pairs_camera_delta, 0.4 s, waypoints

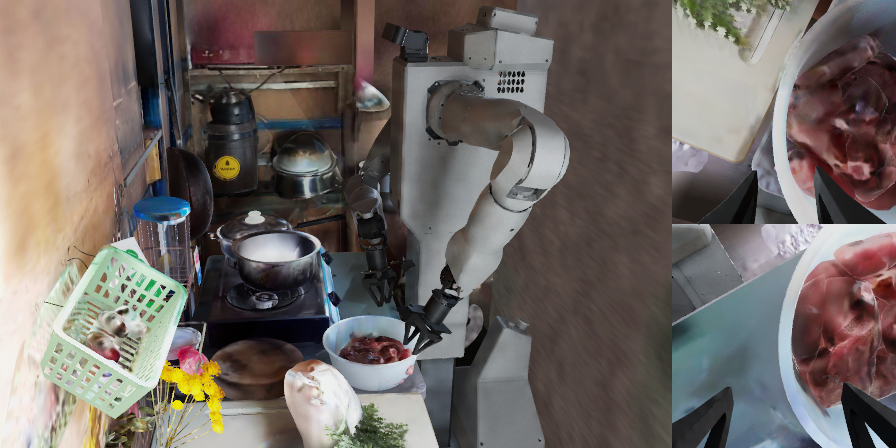R 133 215 1856, 17 99 -2, -41 5 -91, 67. L 187 302 1633, -49 82 29, -48 -53 70, 35. Camera 983, 0 -94 -34

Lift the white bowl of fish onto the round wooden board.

R: position x=+8 y=+9 z=-8 rotation rx=-0.1 ry=+0.4 rz=-0.2 grip=+1 | L: position x=+0 y=+0 z=+0 rotation rx=+0.1 ry=+0.0 rz=+0.0 grip=+1
